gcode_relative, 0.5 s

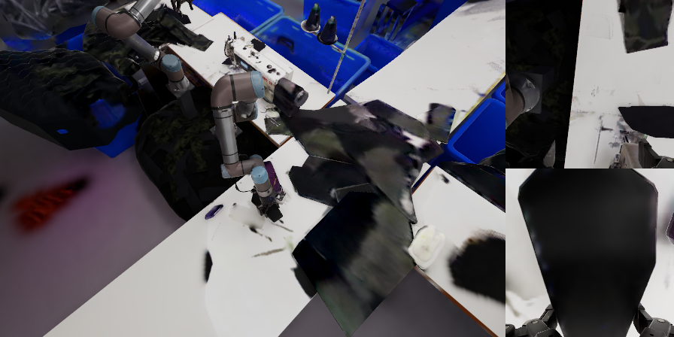R -167 -895 52, -3 -42 -91, 100 -8 0, 82. L 260 385 397, 4 -30 -95, 99 13 0, 88. Camera -502 -1123 1360, 30 34 -89, 74 -67 -1

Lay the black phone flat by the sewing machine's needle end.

T1 G91 G1 X0.9 Y0.1 Z3.2 A0.0 B0.0 C0.0 S41.8
